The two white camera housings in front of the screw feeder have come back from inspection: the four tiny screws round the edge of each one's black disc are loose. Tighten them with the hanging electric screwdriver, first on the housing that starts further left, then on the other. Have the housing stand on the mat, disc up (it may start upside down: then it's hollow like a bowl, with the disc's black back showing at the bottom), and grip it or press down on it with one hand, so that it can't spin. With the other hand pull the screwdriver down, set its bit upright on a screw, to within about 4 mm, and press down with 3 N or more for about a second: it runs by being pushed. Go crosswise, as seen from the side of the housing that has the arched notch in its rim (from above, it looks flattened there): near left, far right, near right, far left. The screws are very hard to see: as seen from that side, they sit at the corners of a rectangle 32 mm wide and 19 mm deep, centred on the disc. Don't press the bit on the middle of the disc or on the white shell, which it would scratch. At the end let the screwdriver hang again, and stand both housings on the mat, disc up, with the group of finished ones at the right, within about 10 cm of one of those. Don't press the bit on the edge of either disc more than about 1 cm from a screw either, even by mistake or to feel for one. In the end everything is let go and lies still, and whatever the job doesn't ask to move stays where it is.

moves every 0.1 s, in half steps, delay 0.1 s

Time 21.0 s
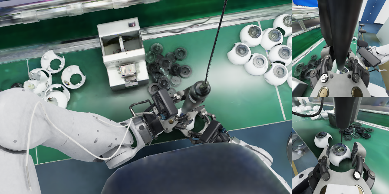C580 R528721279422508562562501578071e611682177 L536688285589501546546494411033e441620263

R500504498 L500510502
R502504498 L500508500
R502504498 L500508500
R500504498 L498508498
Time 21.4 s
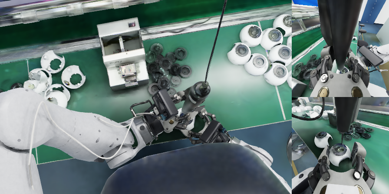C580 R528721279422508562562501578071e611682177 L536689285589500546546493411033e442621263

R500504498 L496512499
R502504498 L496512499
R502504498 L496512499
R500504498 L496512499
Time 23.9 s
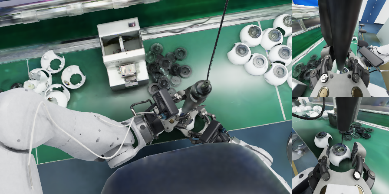C580 R528721279422508562562501578071e611682177 L536689285589501546546494411033e442621263

R502504498 L498508500
R502504498 L496512499
R500504498 L496512499
R500504498 L496512499
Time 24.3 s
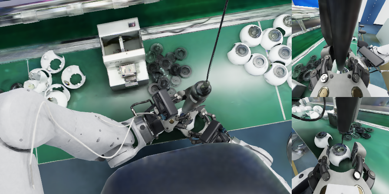C580 R528721279422508562562501578071e611682177 L536689285589499545545494411033e442622263

R502504498 L496512499
R502504498 L496512499
R500504498 L496512499
R500504498 L496512499
R502504498 L496512499
R502504498 L496512499
R500504498 L496512499
R500504498 L496512499
R502504498 L496512499
R502504498 L496512499
R500504498 L496512499
R500504498 L496512499
R502504498 L496512499
R502504498 L498494500
R500504498 L500478502
R500504498 L504482503
R502504498 L505488505
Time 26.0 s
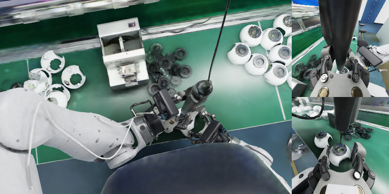C580 R528721279422508562562501578071e611682177 L536688285589501546545493411033e442620263

R502504498 L504502503
R500506498 L502508502
R500504498 L500510500
R502504498 L500508500
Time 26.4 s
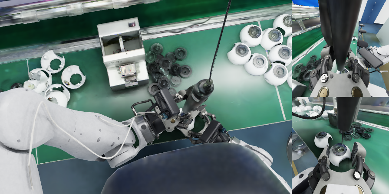C580 R528721279422508562562501578071e611682177 L537689285589500546546493411033e442621263

R502504498 L498508500
R500506498 L498508500
R500506498 L496512499
R502504498 L496512499
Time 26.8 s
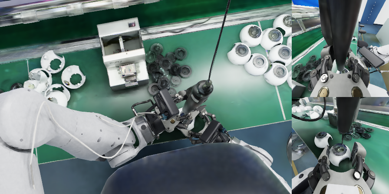C580 R528721279422508562562501578071e611682177 L537689285589499545545494411033e442622263

R502504498 L496512499
R500504498 L496512499
R500504498 L496512499
R502506498 L496512499
R502506498 L496512499
R500504498 L496512499
R500504498 L496512499
R502504498 L496512499
R502504498 L496512499
R500506498 L496512499
R500504498 L496512499
R502504498 L496512499
R502504498 L496512499
R500506498 L496512499
R500506498 L500494502
R502504498 L505478505
R502504498 L505482507
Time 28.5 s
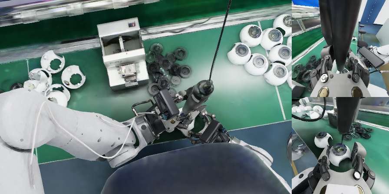C580 R528721279422508562562501578071e611682177 L537689285589500546545493411033e442622263

R500504498 L505488507
R500506498 L501504504
R502506498 L502508502
R502504498 L500510500
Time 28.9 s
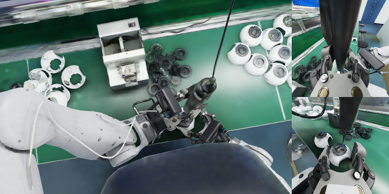C580 R528721279422508562562501578071e611682177 L538688286589501546546494411033e442620263

R502504498 L500508502
R500506498 L498508500
R500506498 L496508497
R502504498 L492512497
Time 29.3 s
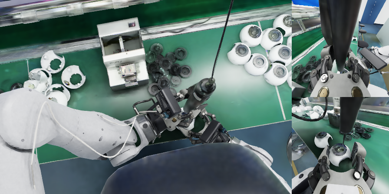C580 R528721279422508562562501578071e611682177 L538690286589500546546494411033e443622263

R502504498 L492512497e510502502
R500506498 L494512499e510500502
R500506498 L496512499
R502504498 L496512499
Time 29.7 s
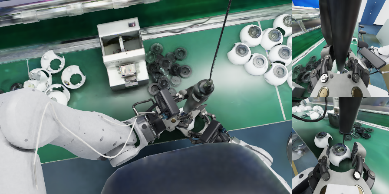C580 R528721279422508562562501578071e611682177 L538689286589498546545494411033e444622263

R502504498 L496512499
R500506498 L496512499
R500504498 L496512499
R502504498 L496512499
R502506498 L496512499
R500506498 L496512499
R500504498 L496512499
R502504498 L496512499
R502506498 L496512499
R500506498 L496512499
R500504498 L496512499
R502504498 L496512499
R502506498 L496512499
R500506498 L496512499
R500504498 L496512499
R502504498 L496512499
R502506498 L496512499
R500506498 L502496502
R500504498 L509478506
R502504498 L512476502
R502506498 L513474498
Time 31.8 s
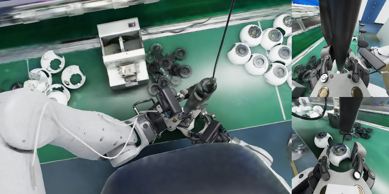C580 R528721279422508562562501578071e611682177 L539688286589501546546493411033e444620263

R500506498 L517492495
R500504498 L523502496
R502504498 L519506495
R502506498 L508510499
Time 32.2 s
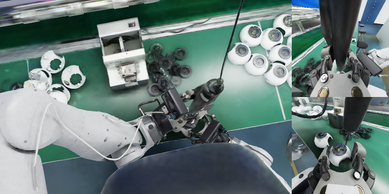C580 R528721279422508562562501578071e611682177 L542687285589500546545494411033e446620264

R500506498 L502512500
R500504498 L500512502
R502504498 L500508500
R502506498 L498506500
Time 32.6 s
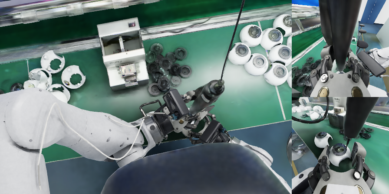C580 R528721279422508562562501578071e611682177 L543690285589500546546493411033e447622264

R500506498 L494508497
R500504498 L492510497e510502502
R502504498 L492512497e510500502
R502506498 L496512497
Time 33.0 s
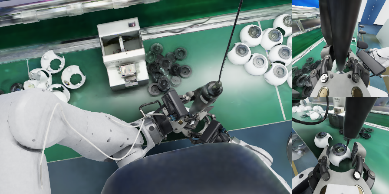C580 R528721279422508562562501578071e611682177 L542689285589498546545494411033e447623264

R500506498 L496512499
R500504498 L496512499
R502504498 L496512499
R502506498 L496512499
R500506498 L496512499
R500504498 L496512499
R502504498 L496512499
R502506498 L496512499
R500506498 L496512499
R500504498 L496512499
R502504498 L496512499
R502506498 L496512499
R500506498 L496512499
R500504498 L496512499
R502504498 L504494503
R502506498 L509478506
R500506498 L495474493
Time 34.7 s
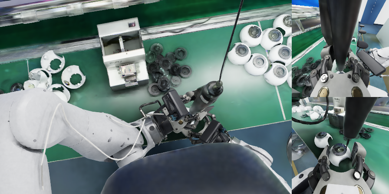C580 R528721279422508562562501578071e611682177 L542689285589500546546494411033e448622264

R500504498 L479476482
R502504498 L472492477
R502506498 L473502479
R500506498 L477504482
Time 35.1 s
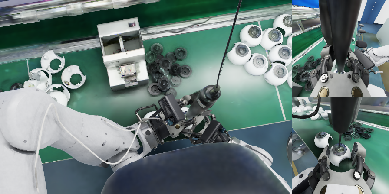C580 R528721279422508562562501578071e611682177 L539687281589500546545493411033e445619263

R500504498 L482506485e476514498
R502504498 L489508492e478518498
R502506498 L496512499
R500506498 L500512502
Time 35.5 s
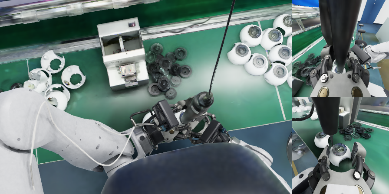C580 R528721279422508562562501578071e611682177 L536688278589500546545493411033e442621263

R500506498 L500508500
R502504498 L496506497
R502504498 L494508497
R500506498 L492512497
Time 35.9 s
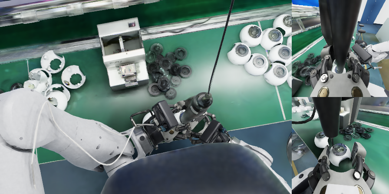C580 R528721279422508562562501578071e611682177 L536690278589500546545494411033e442623263

R500506498 L494514497
R502504498 L494512499
R502504498 L494512499
R500506498 L494512499
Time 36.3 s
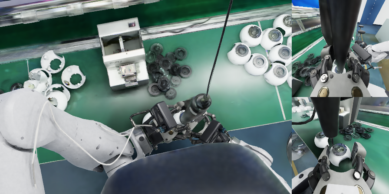C580 R528721279422508562562501578071e611682177 L536689278589498545545494411033e442623263

R500506498 L496512499
R502504498 L496512499
R502504498 L494512499
R500506498 L494512499
R500506498 L496512499
R502504498 L496512499
R502504498 L494512499
R502506498 L494512499
R500506498 L496512499
R500504498 L496512499
R502504498 L494512499
R502506498 L494512499
R500506498 L502496502
R500504498 L507478505
R502504498 L507456505
R502506498 L503434507
R511486506 L485454528
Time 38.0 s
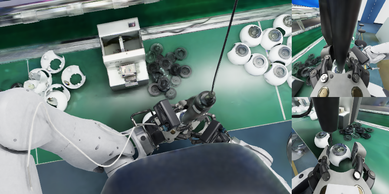C580 R528721279422508562562501578071e611682177 L537685278589501546546493411033e441619263

R520466514498504500490 L469480549504498499490e464478488
R554468542502510500490 L451496571506496503490e458488487
R580478565504512503490 L446496580
R596490580504514501490 L445494584504498501490
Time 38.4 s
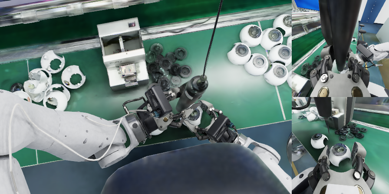C580 R535719284425510565566502575071e612681177 L531682287589501546546494411033e436613260

R595490582504516499490 L445492584506498501490
R594490579504516499490 L445494582506498501490
R594490579504514501490 L446494580
R590490577504514501490 L455494563504498501490e473504491
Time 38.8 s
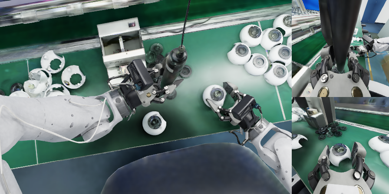C580 R552719297432510572573502569071e615682182 L522682301589501546546496411033e432611259

R587490574504514501490 L465494549e477506492
R562496553502510500490 L483494526
R542502540502506500490 L494494511
R517508519 L500496502
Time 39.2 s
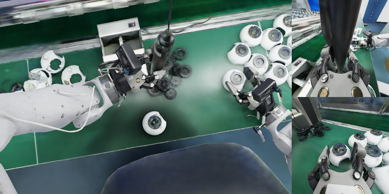C580 R570721311439511579579502561071e617685189 L515681311589501546546498411033e428612258

R505508509 L500496502
R496504501 L500496502
R496504499 L500496502
R496504499 L500496502
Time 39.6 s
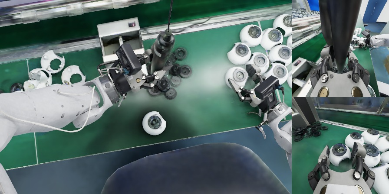C580 R572721313440509579580501561071e616686191 L515681311589501546546498411033e428612258

R496504499
R496504497
R498504498
R498504498
R498504498
R498504498
R498504498
R498504498
R498504498
R498504498
R498504498500500500518
R498504498500500500518
R498502498500500500515
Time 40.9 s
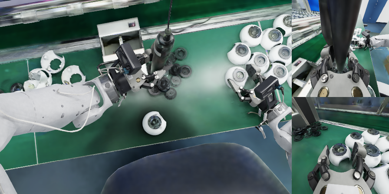C580 R571722313439509579579501561078e616686191 L515681311589500546546497411033e428612258

R498494502
R498494502
R500494500
R500496500
R500496502
R500496502
R508470491
R516444478
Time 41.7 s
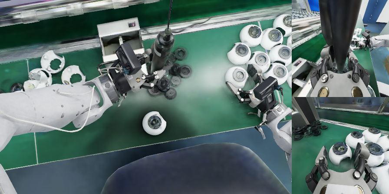C580 R571721313440509579580502561087e617685190 L515681311589500546546497411033e428612258

R493438458500496498500
R463446443500494498500
R424468434500492500500
R398490432500492500500
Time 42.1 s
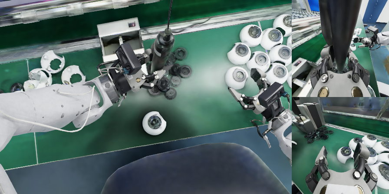C580 R569711306438509578578501562087e618680183 L515681311589500546546497411033e428612258

R384500429498490502506
R384498431497490504506
R386498432500490502506
R386498432500490502500
